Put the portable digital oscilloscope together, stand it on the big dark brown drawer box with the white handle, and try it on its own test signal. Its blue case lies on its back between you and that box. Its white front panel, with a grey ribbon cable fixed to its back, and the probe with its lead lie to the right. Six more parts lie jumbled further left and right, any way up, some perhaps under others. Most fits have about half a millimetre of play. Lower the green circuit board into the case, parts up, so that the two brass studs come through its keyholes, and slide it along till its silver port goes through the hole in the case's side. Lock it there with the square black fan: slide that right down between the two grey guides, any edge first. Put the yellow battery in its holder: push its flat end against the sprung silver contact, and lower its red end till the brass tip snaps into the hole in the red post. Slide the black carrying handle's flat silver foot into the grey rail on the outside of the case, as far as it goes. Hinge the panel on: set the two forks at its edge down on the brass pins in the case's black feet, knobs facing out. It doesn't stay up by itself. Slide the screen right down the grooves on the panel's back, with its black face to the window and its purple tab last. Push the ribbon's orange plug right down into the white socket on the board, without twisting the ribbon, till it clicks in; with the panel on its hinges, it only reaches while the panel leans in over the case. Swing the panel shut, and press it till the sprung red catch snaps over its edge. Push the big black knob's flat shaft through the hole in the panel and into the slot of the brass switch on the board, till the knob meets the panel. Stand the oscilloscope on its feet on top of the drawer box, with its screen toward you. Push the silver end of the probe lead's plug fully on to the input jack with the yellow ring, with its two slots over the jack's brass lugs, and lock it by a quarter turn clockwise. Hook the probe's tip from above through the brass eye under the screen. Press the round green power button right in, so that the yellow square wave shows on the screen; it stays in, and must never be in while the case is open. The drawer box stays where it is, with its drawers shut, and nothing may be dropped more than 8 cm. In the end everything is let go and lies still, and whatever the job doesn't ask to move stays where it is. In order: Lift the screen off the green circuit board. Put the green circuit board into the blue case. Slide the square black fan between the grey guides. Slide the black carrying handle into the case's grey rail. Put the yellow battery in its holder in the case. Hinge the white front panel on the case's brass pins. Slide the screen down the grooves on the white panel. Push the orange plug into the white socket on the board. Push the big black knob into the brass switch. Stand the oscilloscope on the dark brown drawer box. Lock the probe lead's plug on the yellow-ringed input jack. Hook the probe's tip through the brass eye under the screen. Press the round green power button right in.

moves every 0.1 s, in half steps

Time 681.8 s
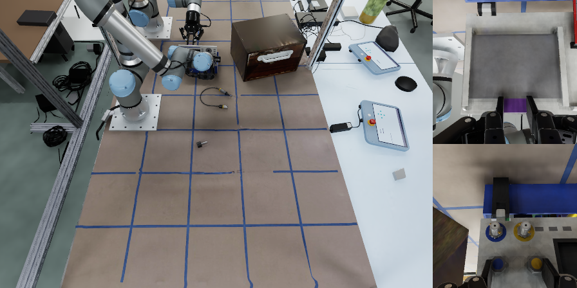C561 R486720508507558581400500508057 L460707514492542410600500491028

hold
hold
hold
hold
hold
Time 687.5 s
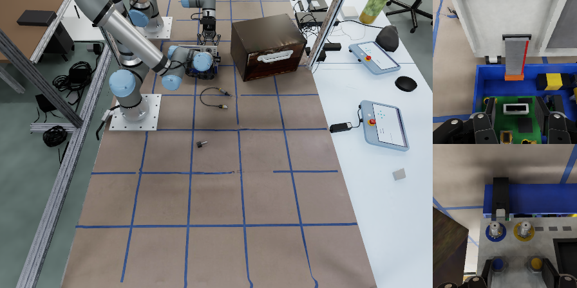C561 R486720508507558581400500508057 L484730529495577436400501509047

hold
hold
hold
hold
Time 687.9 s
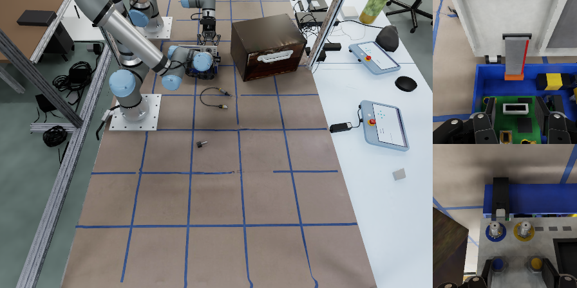C561 R486720508507558581400500508057 L484731529495577436400500508047

hold
L499510492
L497518484
L496526476
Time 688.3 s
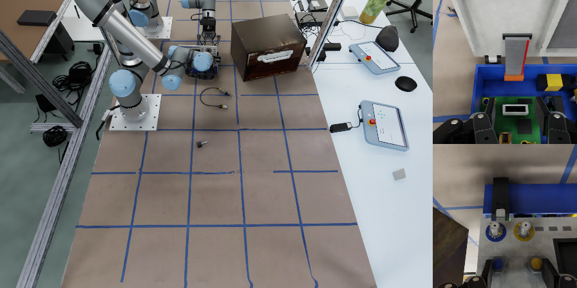C561 R486720508507558581400500508057 L484732529495577436400500508047

L496532472
L495534470
L495536470
L495536470
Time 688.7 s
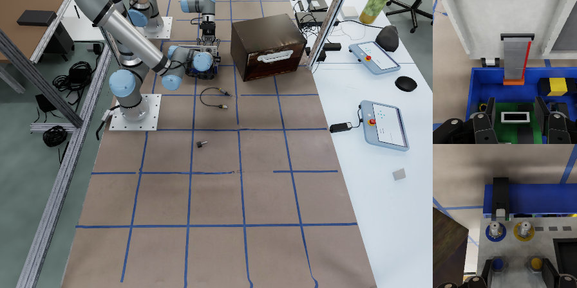C561 R486720508507558581400500508057 L483736525495577436400500508047

L495536468
L497536468
L497536468
L499536468
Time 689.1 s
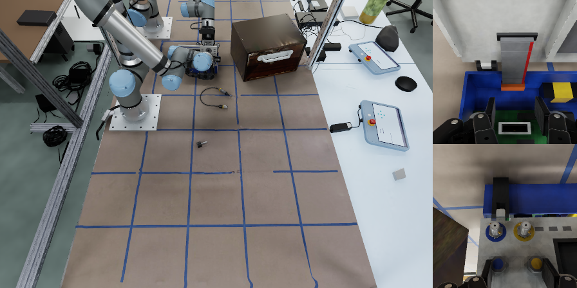C561 R486720508507558581400500508057 L482740522495577436400500508047

L499536468
L499534470
L500532472
L500528476
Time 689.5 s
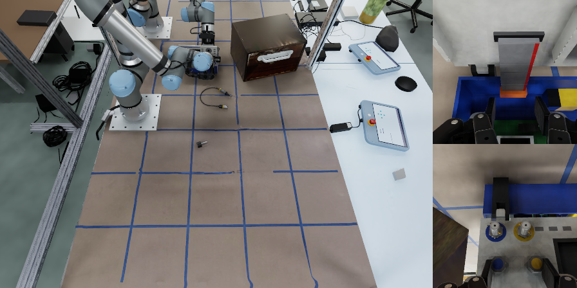C561 R486720508507558581400500508057 L482744518495577436400500508047

L501524480
L502516486
L502510489
L503506493
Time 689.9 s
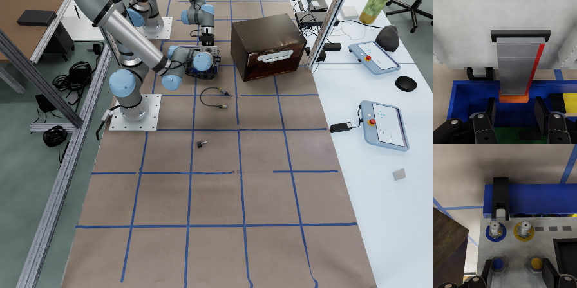C561 R486720508507558581400500508057 L482747516495577436400500508047

L503502495
hold
hold
L502500500500500500460
